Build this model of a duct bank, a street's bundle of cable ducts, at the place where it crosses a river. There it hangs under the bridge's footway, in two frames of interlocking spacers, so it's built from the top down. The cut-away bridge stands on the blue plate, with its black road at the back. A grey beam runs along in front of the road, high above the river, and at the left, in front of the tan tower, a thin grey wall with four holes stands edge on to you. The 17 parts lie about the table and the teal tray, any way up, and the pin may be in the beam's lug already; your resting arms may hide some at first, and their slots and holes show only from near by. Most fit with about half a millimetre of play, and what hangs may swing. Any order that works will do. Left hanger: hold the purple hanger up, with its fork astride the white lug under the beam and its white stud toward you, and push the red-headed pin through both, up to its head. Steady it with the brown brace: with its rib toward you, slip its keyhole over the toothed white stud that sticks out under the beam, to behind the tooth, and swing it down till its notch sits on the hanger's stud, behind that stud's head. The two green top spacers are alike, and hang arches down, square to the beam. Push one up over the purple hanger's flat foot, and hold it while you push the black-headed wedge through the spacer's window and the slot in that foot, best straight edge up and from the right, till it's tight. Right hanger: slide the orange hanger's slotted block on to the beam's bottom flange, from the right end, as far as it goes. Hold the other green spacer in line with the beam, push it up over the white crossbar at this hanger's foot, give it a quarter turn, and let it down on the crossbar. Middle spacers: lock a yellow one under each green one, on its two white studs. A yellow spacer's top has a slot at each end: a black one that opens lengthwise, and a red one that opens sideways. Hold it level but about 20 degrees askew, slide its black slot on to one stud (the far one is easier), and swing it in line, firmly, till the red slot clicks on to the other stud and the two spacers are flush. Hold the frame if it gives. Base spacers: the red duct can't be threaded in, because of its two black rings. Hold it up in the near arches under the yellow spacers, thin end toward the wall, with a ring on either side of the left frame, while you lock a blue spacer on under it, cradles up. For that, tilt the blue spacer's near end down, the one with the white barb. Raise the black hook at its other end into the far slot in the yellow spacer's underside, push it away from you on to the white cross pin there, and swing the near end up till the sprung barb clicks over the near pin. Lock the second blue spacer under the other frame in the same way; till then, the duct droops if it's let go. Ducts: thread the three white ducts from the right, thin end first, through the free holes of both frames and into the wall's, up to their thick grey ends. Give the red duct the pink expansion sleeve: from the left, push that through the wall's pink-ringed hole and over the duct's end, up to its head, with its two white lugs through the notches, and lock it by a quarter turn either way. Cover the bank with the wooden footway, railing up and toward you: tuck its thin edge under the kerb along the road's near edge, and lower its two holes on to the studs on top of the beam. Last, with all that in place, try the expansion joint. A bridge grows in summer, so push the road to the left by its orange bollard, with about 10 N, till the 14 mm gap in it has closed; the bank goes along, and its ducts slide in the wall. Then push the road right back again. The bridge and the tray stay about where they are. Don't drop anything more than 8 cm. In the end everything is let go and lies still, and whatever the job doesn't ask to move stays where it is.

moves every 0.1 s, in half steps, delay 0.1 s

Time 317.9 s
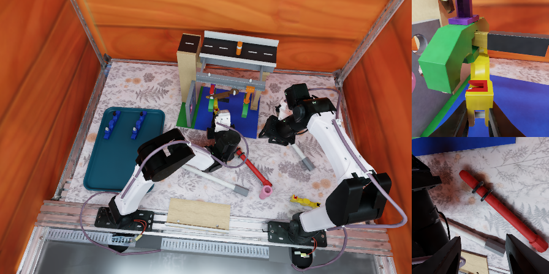C563 R556698347460591512588542478041 L515711383485508599599500515018

L481498493494524504490
L479498494496526504490
L480498496496528504490
L478498498498528504490
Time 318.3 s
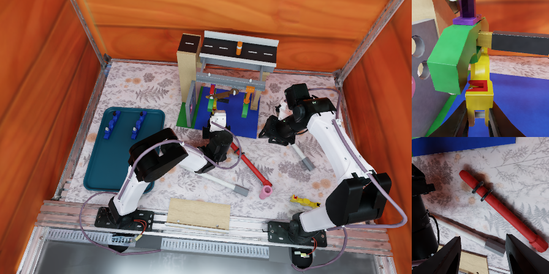C563 R556698347460591512588542478041 L513710382496510599600501504018

L478498498500528504490
L476498500500526504490
L474498504500528502490
L478496502500528502490
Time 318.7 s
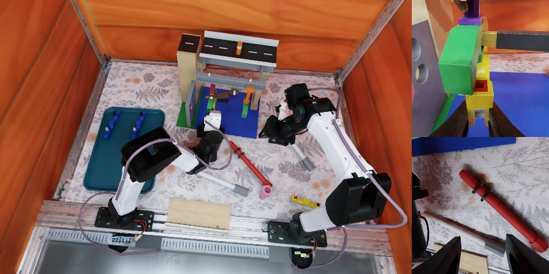C563 R556698347460591512588542478041 L511710382507511599600502493018

L476496502500526502490
L476496502502526504490
L480496502502522504490
L484496499502516502490
